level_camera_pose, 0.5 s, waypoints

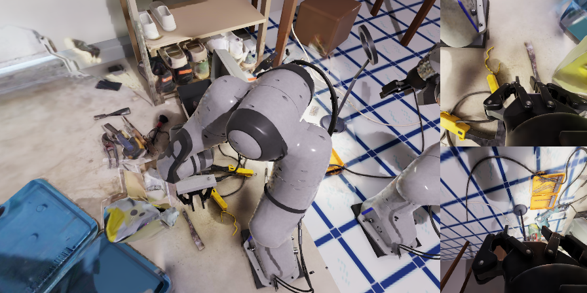R 619 697 725, -6 93 36, -99 0 -17, 88. L -82 1001 430, 13 89 -43, -97 2 -26, 36. Camera 1056, 0 81 58, 100 0 0
R655674431494593536401500483088 L479750358513589457403502474036

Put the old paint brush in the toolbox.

R655674431494593536401500483089 L480751357511590457403500475036
